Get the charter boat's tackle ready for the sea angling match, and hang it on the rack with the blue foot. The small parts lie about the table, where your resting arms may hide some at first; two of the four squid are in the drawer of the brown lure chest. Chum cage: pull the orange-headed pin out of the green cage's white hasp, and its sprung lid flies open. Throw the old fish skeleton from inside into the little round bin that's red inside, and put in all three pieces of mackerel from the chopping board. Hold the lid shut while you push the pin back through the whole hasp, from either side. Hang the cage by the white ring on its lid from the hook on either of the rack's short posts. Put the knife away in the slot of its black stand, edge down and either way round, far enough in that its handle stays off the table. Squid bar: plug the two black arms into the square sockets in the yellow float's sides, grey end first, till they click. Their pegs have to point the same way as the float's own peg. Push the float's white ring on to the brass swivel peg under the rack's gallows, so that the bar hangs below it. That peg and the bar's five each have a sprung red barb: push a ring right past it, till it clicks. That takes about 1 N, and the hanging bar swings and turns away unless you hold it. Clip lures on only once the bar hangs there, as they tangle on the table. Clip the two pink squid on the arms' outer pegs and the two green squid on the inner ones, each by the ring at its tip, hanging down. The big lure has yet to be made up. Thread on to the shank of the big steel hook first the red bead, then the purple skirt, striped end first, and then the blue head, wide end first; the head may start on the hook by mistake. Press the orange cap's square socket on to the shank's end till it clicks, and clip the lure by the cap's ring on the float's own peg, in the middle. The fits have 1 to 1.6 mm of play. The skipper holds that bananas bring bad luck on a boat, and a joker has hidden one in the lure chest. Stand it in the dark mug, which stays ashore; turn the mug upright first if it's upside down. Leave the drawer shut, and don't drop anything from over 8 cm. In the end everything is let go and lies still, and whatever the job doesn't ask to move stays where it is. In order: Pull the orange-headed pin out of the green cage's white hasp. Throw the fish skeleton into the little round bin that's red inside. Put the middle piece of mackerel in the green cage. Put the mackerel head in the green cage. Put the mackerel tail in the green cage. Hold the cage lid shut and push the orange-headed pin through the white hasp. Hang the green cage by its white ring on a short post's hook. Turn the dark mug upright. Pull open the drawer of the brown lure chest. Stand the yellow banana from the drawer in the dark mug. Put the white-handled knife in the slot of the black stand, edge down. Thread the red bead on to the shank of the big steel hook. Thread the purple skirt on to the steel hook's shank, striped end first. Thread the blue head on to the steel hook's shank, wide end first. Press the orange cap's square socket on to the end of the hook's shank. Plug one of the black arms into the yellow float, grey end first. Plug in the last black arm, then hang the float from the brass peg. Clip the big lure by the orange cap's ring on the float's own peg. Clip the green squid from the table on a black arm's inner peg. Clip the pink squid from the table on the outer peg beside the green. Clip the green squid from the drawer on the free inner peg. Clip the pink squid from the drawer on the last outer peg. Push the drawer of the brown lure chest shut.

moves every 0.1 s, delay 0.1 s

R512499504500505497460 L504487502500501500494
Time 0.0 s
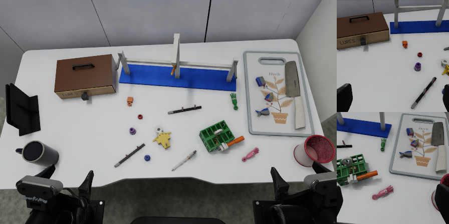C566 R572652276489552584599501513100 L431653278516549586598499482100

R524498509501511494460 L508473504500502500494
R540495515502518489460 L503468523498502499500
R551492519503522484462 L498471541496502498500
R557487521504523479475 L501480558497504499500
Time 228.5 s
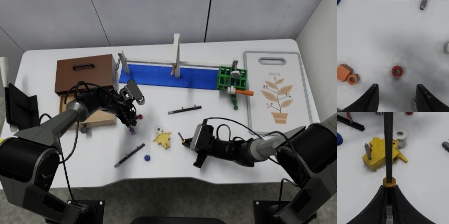C566 R506701307423555531536498593004 L462694334532593516547499412040

L502508501
L504515502
L507523504
L509528505500500501500
L508525505
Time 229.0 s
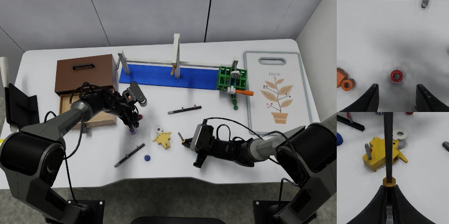C566 R506701307423555531536498593004 L463700335531594516547499412040

L507521504
L505516503
L504513503
L502507502
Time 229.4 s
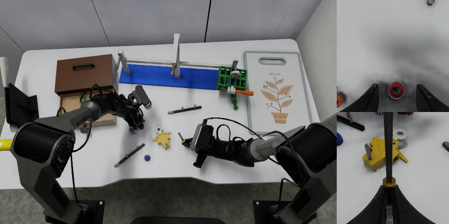C566 R506701307423555531536498593004 L466707336531594516547499412040

L501503501
L501500501500500500460
L500500500500500500460
L500500500500500500476
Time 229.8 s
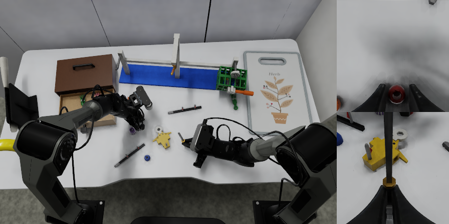C566 R506701307423555531536498593004 L466708336531594516547499412017

L500499501500500500484
L500500501500500500484
L500500501500500500484
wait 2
L500496500
L500492500
L500493500
L500493501
L500493502
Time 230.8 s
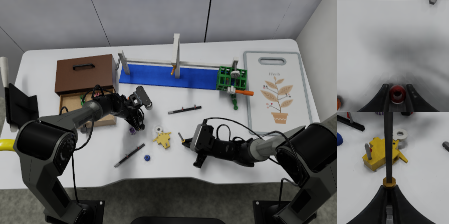C566 R506701307423555531536498593004 L466708336531594516547499412017

L500493502
L500493502
L500493502
L500493502
L500494502
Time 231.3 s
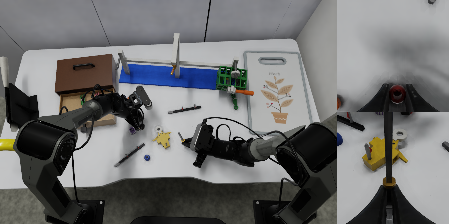C566 R506701307423555531536498593004 L466708336531594516547499412017

L500496502
L500498501
hold
hold
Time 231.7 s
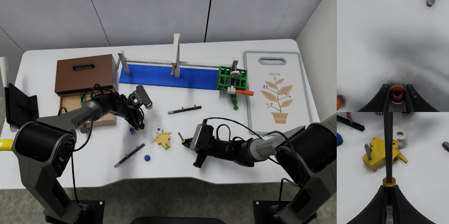C566 R506701307423555531536498593004 L466707336531594515547499412017

L500491500
L500482500
L509471494500502499490
L518464486499505497490
L531460475499509495490
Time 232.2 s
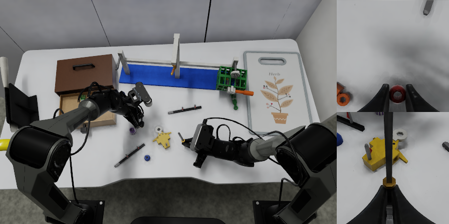C566 R506701307423555531536498593004 L468698335532593516545500411017

L540460468498512493490
L546460464498513492490
L548459463498513491490
L549458463498513491490
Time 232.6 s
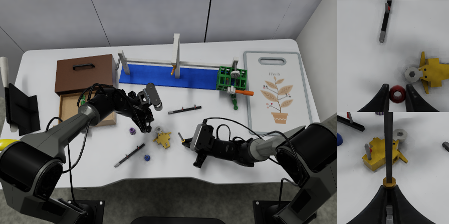C566 R506701307423555531536498593004 L482685324541591509531496405017

L548458463497513491490
L544464466497512492490
L541469469497510492490
L528487479498506494490
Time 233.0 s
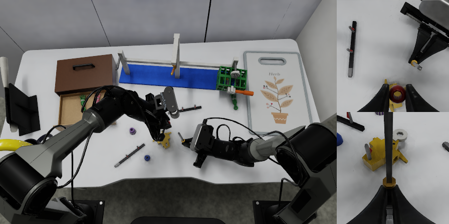C566 R506701307423555531536498593004 L495673314548588502517493402017

L518501488498503496490
L509506495
L505506498
L503507499
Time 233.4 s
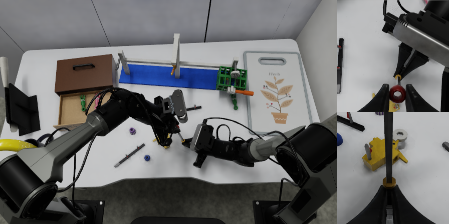C566 R506701307423555531536498593004 L501670310552586499513491401017

L502507499
L502507499
L502507499
L502506499
L502506499
L502506499
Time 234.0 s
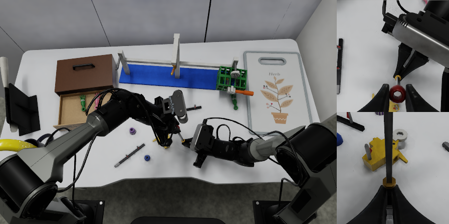C566 R506701307423555531536498593004 L501671310552585499513491401017

L502505499
L502505499
L502505499
L501505500
L501505500
L501504500
L501503500
L501503500
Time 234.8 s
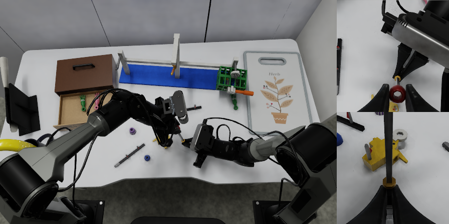C566 R506701307423555531536498593004 L501671310552585499513490401017

L501503500
L501503500
L500502499
hold
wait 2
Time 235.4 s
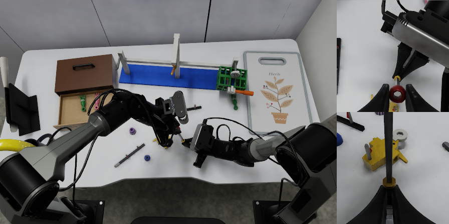C566 R506701307423555531536498593004 L501672310552585498513490401017

hold
L501502500
L501504500
L501506500
L501508500
L501508500
L502507500
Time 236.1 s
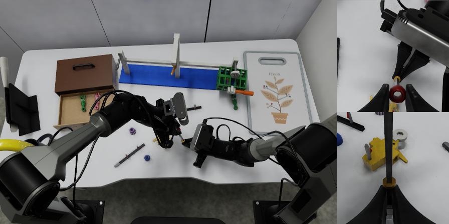C566 R506701308423555531536498593004 L501674310552585498513490401017

L502507500
L502507500
L501508500
L501509499
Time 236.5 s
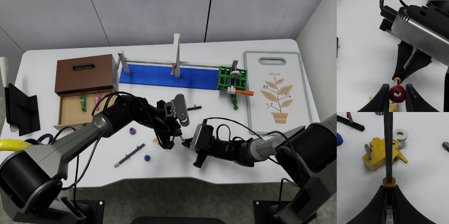C566 R506701308423555531536498593004 L502676310552585498513490401017

L501507499
L502507500
L502508500
L502509500
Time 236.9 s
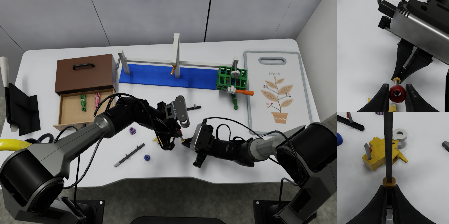C566 R506701307423555531537499593004 L502679310552585498513490401017

L502509500
L502509500
L502509500
L502506500
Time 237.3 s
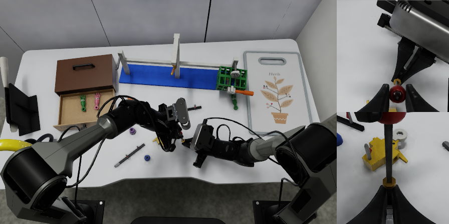C566 R506701307423555531537499593004 L503682309552585498513490401017

L501503500
hold
hold
hold
L500501500500500500518
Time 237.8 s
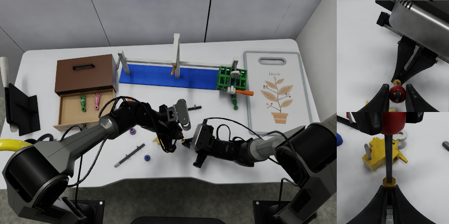C566 R506701307423555531537499593004 L503682309552585498513490401017

L500500500500500500518
L500500500500500500513
hold
L498493500
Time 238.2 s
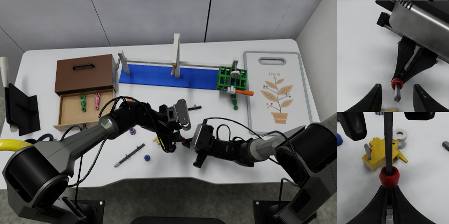C566 R506701307423555531537499593004 L503682309552585498513490401034

L497485501
L493476502
L489466503
L477474506501496502505
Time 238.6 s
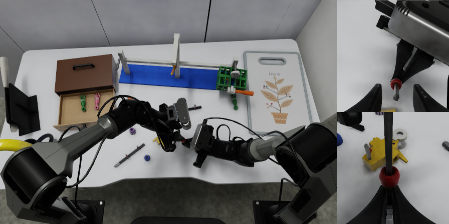C566 R506701307423555531537498593004 L503678309552585498512490401034

L467486509501493504505
L454505513501490506500
L444519513501488508500
L438526514501487508500
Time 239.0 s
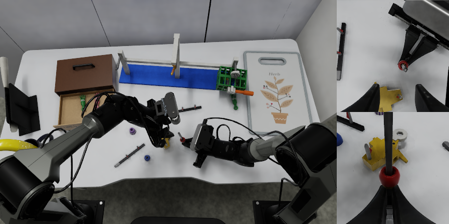C566 R506701307423555531537498593004 L493677312549587501520490402038

L437527516503486508500
L437527517504487508500
L438527517504487509500
L446523514504489508500
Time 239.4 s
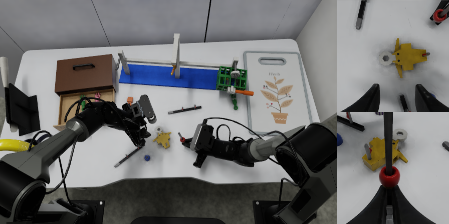C566 R506701307423555531537498593004 L470688316539592509538493408038

L454518512503491507500
L466512509503494505500
L474509507502496504500
L484506505501498502500
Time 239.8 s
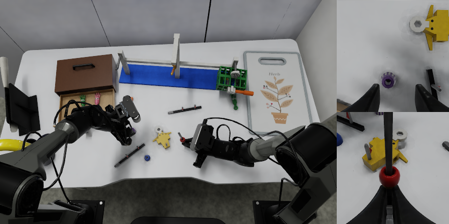C566 R506701307423555531537498593004 L458693319533593515547498412038

L490503503
L494502501
L496501500
L497501500
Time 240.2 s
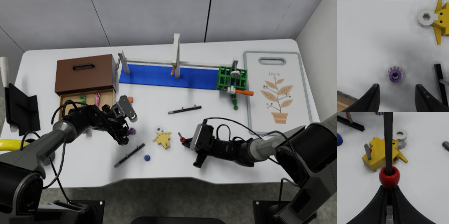C566 R506701307423555531537498593004 L457694320532593516547499411038

L497501500
L497501500
L497501500
L497501500
L497501500
L498501499
L498501499
hold
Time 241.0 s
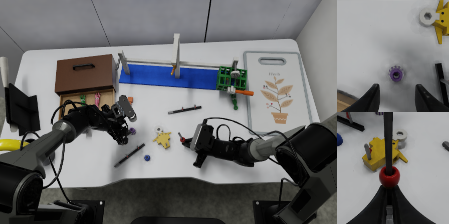C566 R506701307423555531537498593004 L456694320532594516547499412038

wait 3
L502507501
L504514502
L506522504
L509526505501500500500
L510523505
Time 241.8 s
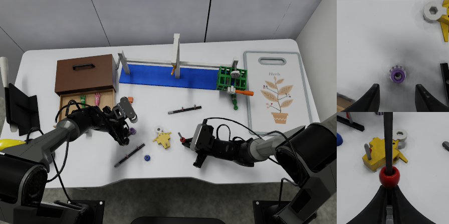C566 R506701307423555531537498593004 L456701321531594515548498412038

L509518505
L508513504
L507511503
L506507501
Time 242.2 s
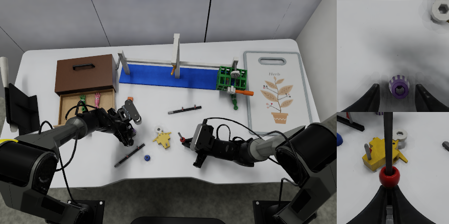C566 R506701307423555531537498593004 L458706322531594515548499412038

L504503500
L504500500501500500462
L503500500501500500462
L503500500501500500478
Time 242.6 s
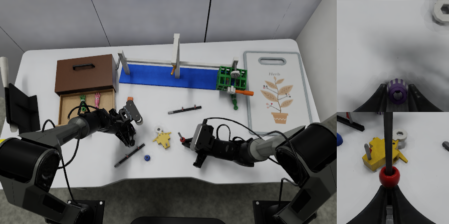C566 R506701307423555531537498593004 L459707322531594516547499412021

L503499500500500500480
L502499500500500500480
L502499500500500500480
L503499500
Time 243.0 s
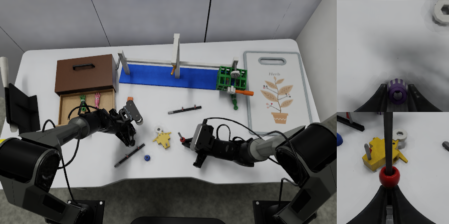C566 R506701307423555531537498593004 L459707322531594516548499412021

L503499500
L503496500
L503492500
L503493499
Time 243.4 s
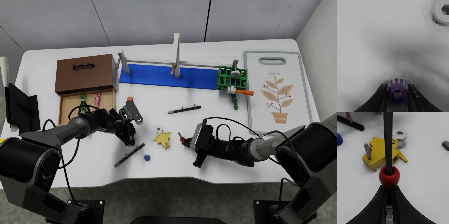C566 R506701307423555531537498593004 L459707322530594516549499413021

L503493500
L504493501
L504493502
L504494502
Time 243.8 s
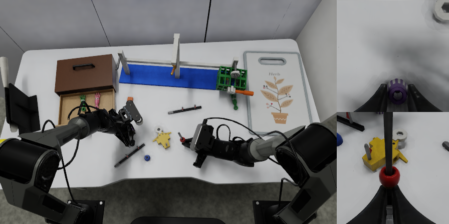C566 R506701307423555531537498593004 L458707322530594516548499412021

L504493502
L504493502
L504493502
L504494502
L504494502
L504495502
L503495502
L503495502
L503495502
L503495502
L503495502
L503496502
L503496502
L503496502
L502497502
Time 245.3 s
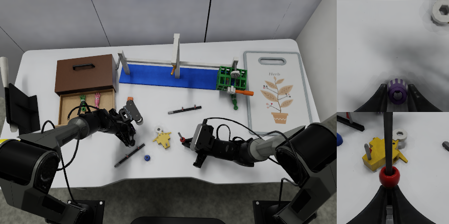C566 R506701307423555531537498593004 L459706322530594516548500412021

L502497502
L502497502
L502497502
L502497502
L502497501
L502489501
L501481501
L511470498500503498490
L521463494500505496490
L538459489499509494490
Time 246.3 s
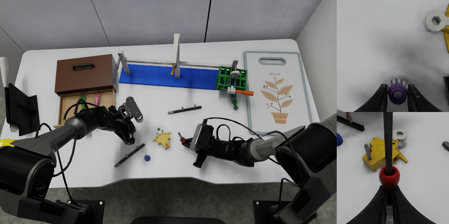C566 R506701307423555531537498593004 L462698322532593516546499411021

L548458485499512493490
L554458483498513492490
L555458482498513492490
L555458482498513491490
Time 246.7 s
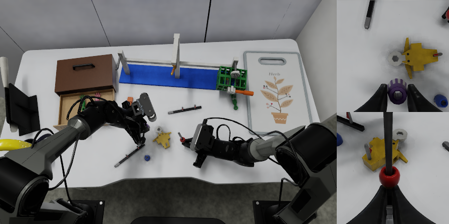C566 R506701307423555531537498593004 L478684317541591509531495405021

L556457482498513490490
L552462483497512491490
L548468484497510492490
L533488489497506495490
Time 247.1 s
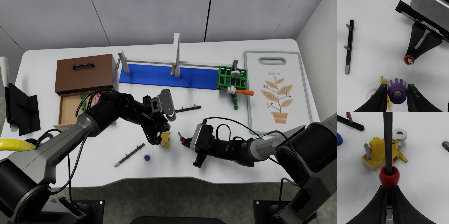C566 R506701307423555531537498593004 L496670312551586502516493402021

L520506493497503497490
L509511497497500499490
L505508499
L503505500
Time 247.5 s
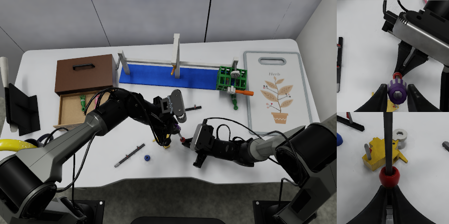C566 R506701307423555531537498593004 L500670310552585498513490401021

L503504499
L503505499
L503504500
L503504500
L502505500
L502505500
L502505500
L503504500
L503504500
L502504500
L502503500
L502503499
L502503499
L502503499
L501503500
L501503500
L501502500
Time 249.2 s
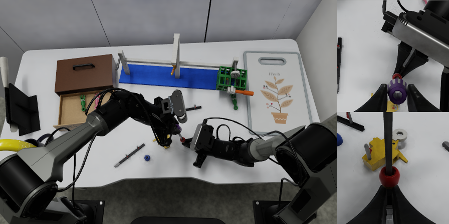C566 R506701307423555531537498593004 L500671310552585498514490402021

L501502500
L501502500
L501502500
L501502500
L501502500
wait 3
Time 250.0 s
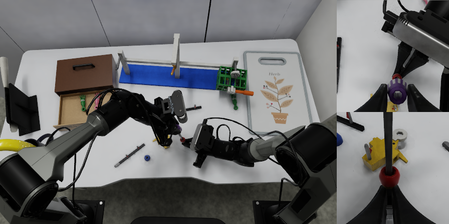C566 R506701307423555531537498593004 L501672310552585498514489402021

hold
L500502500
L499504500
L499506499
L499507499
L499507500
L500507500
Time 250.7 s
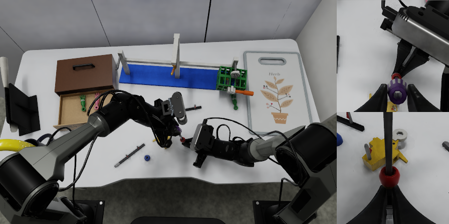C566 R506701307423555531537498593004 L500674310552585498514489402021

L501506500
L501506500
L502507500
L502508500
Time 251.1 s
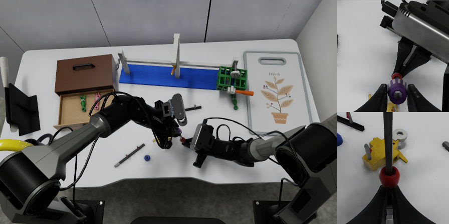C566 R506701307423555531537498593004 L501676310552585498514489402021

L501506500
L501506500
L501507500
L502508500
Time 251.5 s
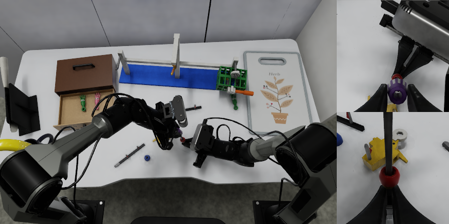C566 R506701307423555531537498593004 L501678310553585498514489402021

L502509500
L502508499
L502508499
L501506500
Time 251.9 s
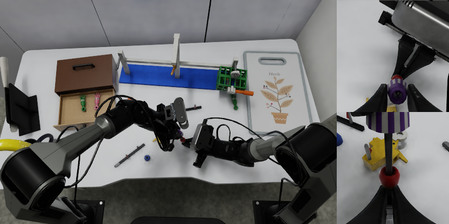C566 R506701308423555531537498593004 L502681309553585498514489402021

L500503500
hold
hold
hold
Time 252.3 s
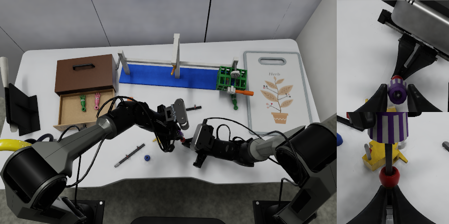C566 R506701308423555531537498593004 L502682309553585498514489402021

L500500500500500500516
L500501500500500500516
L500501500500500500512
hold
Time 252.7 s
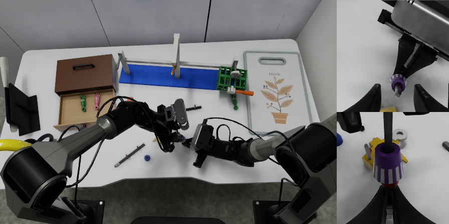C566 R506701308423555531537498593004 L502682309553585498514489402036

L498493500
L497485501
L493475501
L489466502
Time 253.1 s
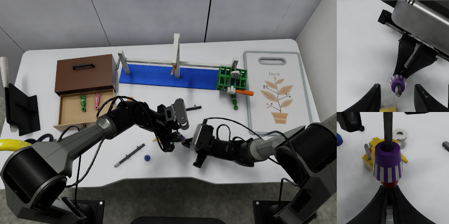C566 R506701308423555531537498593004 L502680309553585497514489402036

L479477498502502502500
L470491494503503505500
L459513487504506508500
L451528482505508509500
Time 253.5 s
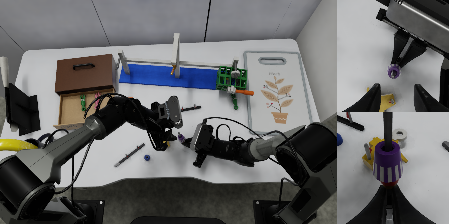C566 R506701308423555531537498593004 L494677307549587497511490401036

L447536480505509510500
L447537481507509510500
L454531485507508508500
L461526489506507507500
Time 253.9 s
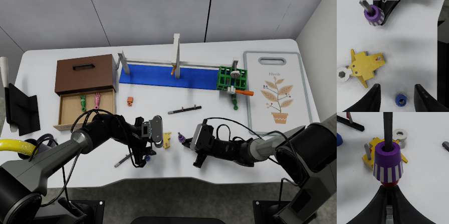C566 R506701308423555531537498593004 L477690298539592495502494400036

L472517494505506505500
L480511497505504503500
L488504500504503502500
L493500501503501501500
